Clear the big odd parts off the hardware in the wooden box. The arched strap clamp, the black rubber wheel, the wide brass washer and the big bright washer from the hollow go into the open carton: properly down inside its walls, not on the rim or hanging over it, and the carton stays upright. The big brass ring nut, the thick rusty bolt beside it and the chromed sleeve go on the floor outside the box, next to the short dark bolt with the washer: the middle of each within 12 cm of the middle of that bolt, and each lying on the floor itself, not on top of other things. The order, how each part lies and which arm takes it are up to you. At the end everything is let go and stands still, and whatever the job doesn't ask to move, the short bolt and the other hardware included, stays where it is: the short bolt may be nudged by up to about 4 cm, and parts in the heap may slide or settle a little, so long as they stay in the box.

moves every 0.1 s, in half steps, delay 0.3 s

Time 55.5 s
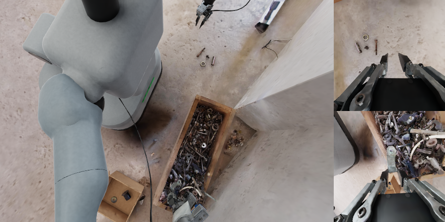C580 R505708191479594528566535433027e480565200 L554743433477590463422505562029e531594451

R381526452524490509490
R375536450522490510490e475582479
R374550453505492506490e457558483
R380560455488496503490
R388568473474498497490
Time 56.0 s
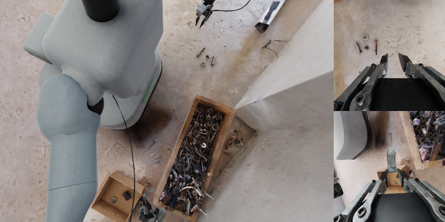C580 R473714180467583545567554450027e465578192 L554743433477590463422505562029e531594451

R387576480464498495490e392494495
R395582496466500494490e378510499
R413592503466502489490
R416594499464500490490
R404594498465498492490e435544508
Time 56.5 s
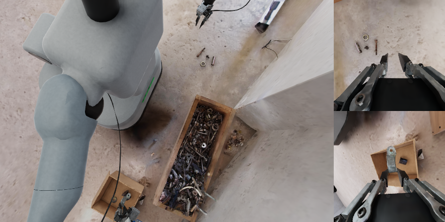C580 R444733169469593521570537439027e448585190 L554743433477590463422505562029e531594451

R415594502471498496490e480556500
R435592504479500497490
R470578501489498501490
R481564502
R495546498
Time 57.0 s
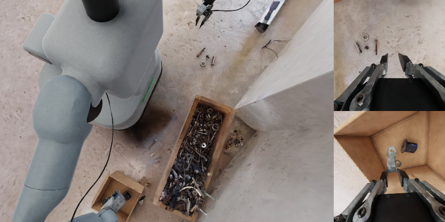C580 R426757166478597492572511431027e437595191 L554743433477590463422505562029e531594451

R496532497
R493516499e501518502
R497506499e494506501
R496500500
R494500501
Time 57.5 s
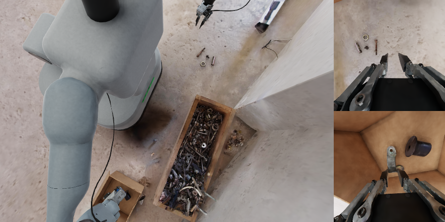C580 R425768167477597491572511431027e448606190 L554743433477590463422505562029e531594451

R494500501
R494500501
R496500500
hold
hold
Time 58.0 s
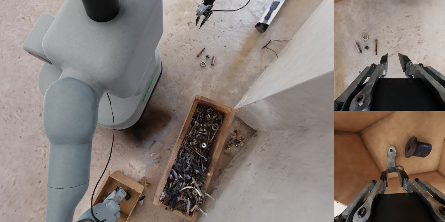C580 R425768167476597491572511431027e447606190 L554743433477590463422505562029e531594451

hold
hold
R500500500500500500514
R500500500500500500513
R500500500500500500510
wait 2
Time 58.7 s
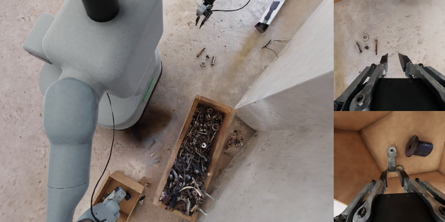C580 R424768167476597491572511431036e447606190 L554743433477590463422505562029e531594451

hold
hold
R507478501
R514454502
R531426510
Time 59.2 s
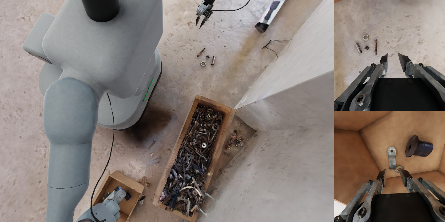C580 R424768167476597491572511431038e444604190 L554743433477590463422505562029e531594451

R543410517
R565404531e311468553
R583402541502502495500e293520581
R616414550502502486510
R633422548503494483510
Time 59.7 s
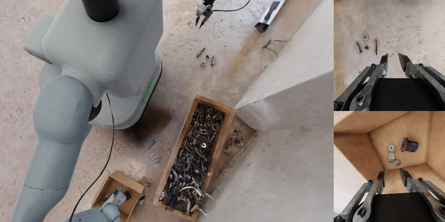C580 R428748168472595490573514433038e427594194 L554743433477590463422505562029e531594451

R625438559505490487507
R616452565506490489500
R615458568506490489500e539484475
R619460566504490489500e552480469
R614464566503488492500
